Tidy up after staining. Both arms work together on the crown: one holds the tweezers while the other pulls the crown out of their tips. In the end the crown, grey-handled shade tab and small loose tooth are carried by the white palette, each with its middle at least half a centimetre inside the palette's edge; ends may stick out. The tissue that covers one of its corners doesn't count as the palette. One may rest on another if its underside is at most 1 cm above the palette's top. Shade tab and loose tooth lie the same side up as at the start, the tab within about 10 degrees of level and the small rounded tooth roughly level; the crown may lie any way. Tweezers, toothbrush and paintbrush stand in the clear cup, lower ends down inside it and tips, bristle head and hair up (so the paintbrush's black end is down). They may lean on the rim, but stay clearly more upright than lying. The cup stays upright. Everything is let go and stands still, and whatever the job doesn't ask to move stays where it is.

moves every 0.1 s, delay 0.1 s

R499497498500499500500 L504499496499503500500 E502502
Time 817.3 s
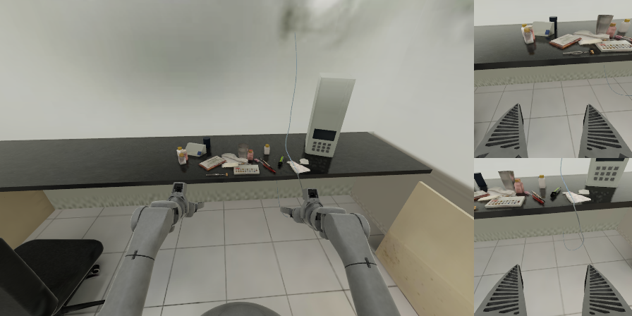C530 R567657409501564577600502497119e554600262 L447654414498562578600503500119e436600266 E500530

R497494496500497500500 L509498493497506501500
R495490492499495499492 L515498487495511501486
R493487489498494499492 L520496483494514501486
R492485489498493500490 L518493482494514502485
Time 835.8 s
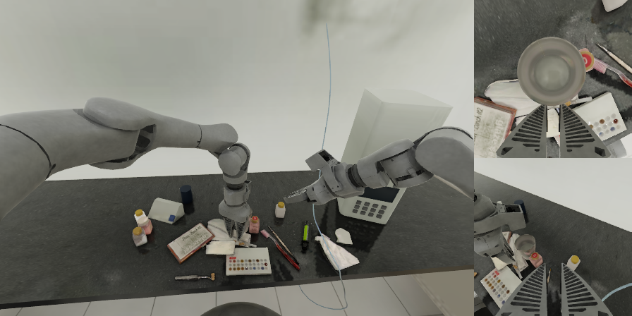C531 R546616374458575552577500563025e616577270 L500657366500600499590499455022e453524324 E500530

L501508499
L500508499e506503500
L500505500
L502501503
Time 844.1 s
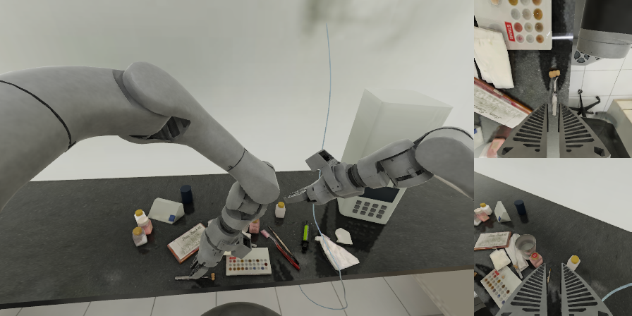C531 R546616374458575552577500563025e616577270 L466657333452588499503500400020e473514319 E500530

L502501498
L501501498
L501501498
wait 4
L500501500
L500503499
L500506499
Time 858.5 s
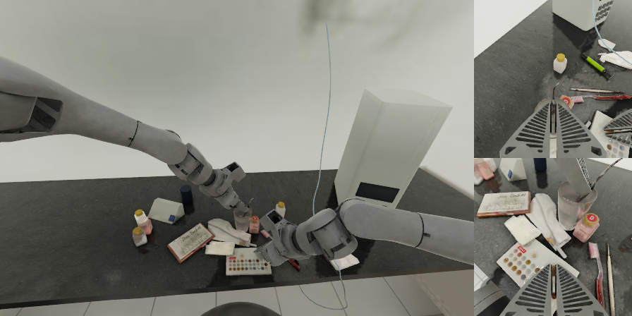C531 R519658351465584542577500564006e617573274 L510640384549582530552500415007e423509317 E500530

R500504500 L498512500
R500503500 L499507501
L500503501
hold
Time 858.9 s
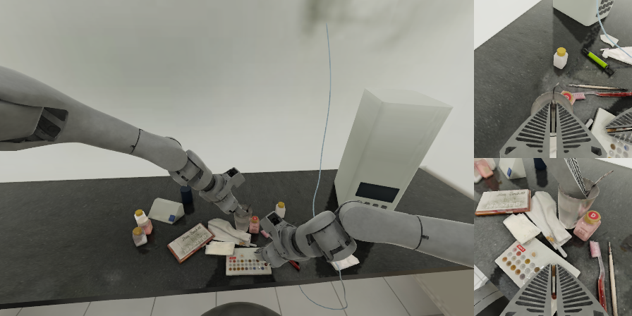C531 R519659351465584542577500564006e617574274 L510644383549582529552499415007e423512317 E500530

R500499500500500500518 L500500502500500500514
R500499500500500500518 L499500502500500500508
R500499500500500500511
hold
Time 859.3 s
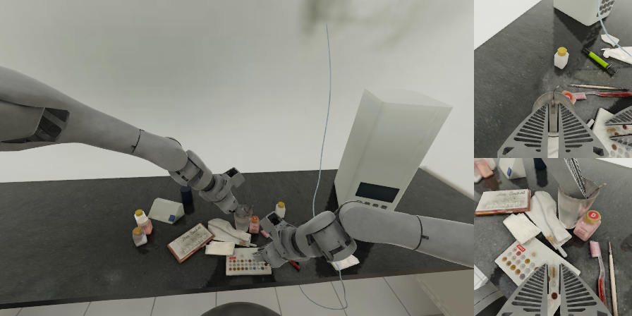C531 R519659351465584542577500564022e617574274 L510644384549582529552499415016e423513318 E500530

hold
hold
R501496499 L499495499
R502493498 L497490498
R505487499 L494483497
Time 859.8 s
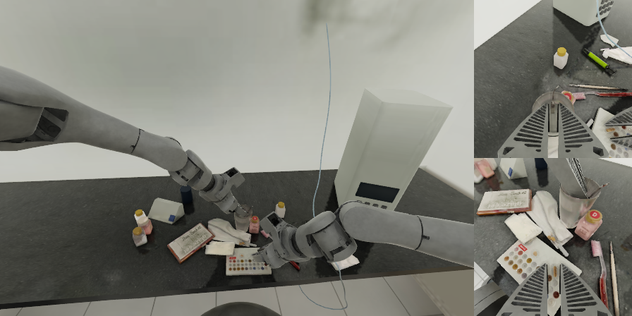C531 R519659350465584542577500564022e617573274 L510643383549582529552499415015e423512317 E500530

R507483498500501499500 L492478496
R512487503497502496500 L488476494
R516492508495502494500 L485477493
R520495516493503493500 L477480489
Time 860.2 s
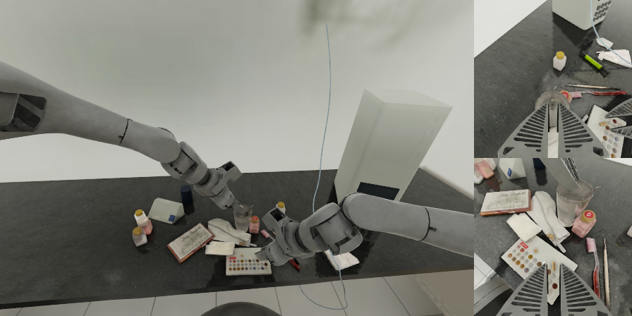C531 R523654349469587538578501562022e617571278 L505635380549582529552499415015e416506312 E500530

R522498518491504492500 L472481486e467492476
R522498521491504491500 L467482483e463495471
R521498519491504491500 L463484481
R520498519490504491500 L462484481
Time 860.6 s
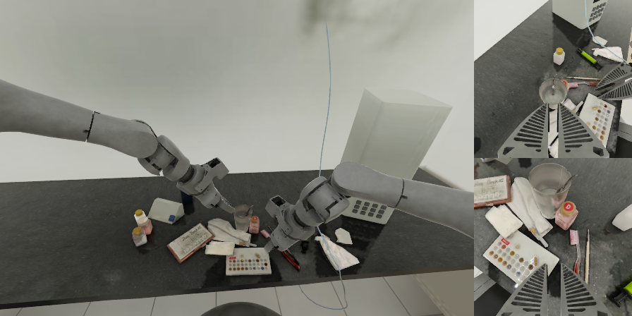C531 R531655353480594527582501557022e612568287 L495630374549582529552499414015e406504305 E500530

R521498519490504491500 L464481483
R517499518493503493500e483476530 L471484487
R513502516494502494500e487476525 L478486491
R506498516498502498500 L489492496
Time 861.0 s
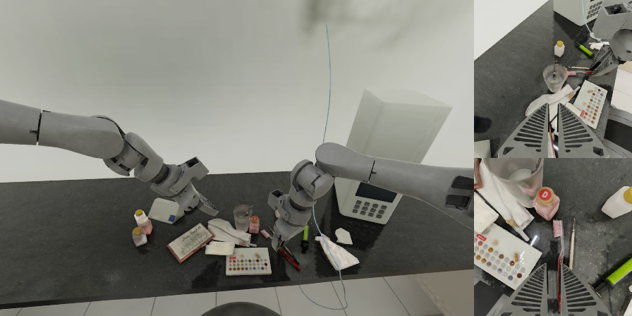C531 R540658358493599512585500553022e604563299 L480625367549582529552499415015e394502292 E500530

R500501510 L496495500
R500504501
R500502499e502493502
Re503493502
